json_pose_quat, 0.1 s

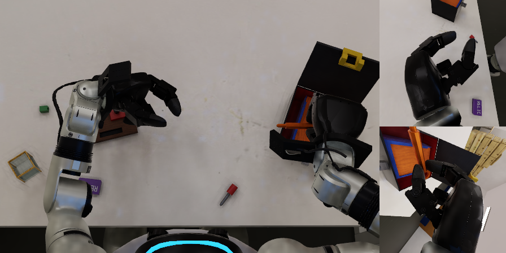R 274 -243 108, 17 -2 -99, 98 -8 17, 9, tips 6 78 128, 5 95 125, -40 44 61. L 291 27 123, -67 -74 2, -69 63 36, 28, tips -3 -70 130, -3 -103 133, -41 -42 56. Camera 0 -15 874, 34 0 -94, -2 -100 -1
{"right": {"position": [0.274, -0.243, 0.108], "rotation": [0.063, 0.734, 0.674, 0.056], "gripper": 0.009, "thumb": [0.006, 0.078, 0.128], "index": [0.005, 0.095, 0.125], "middle": [-0.040, 0.044, 0.061]}, "left": {"position": [0.291, 0.027, 0.123], "rotation": [0.696, 0.396, -0.576, 0.165], "gripper": 0.028, "thumb": [-0.003, -0.070, 0.130], "index": [-0.003, -0.103, 0.133], "middle": [-0.041, -0.042, 0.056]}}

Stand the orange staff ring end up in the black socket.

{"right": {"position": [0.277, -0.219, 0.116], "rotation": [0.106, 0.664, 0.734, 0.095], "gripper": 0.000, "index": [0.005, 0.096, 0.125]}, "left": {"rotation": [0.696, 0.397, -0.576, 0.165], "gripper": 0.024, "thumb": [-0.003, -0.069, 0.130], "index": [-0.004, -0.104, 0.134]}}
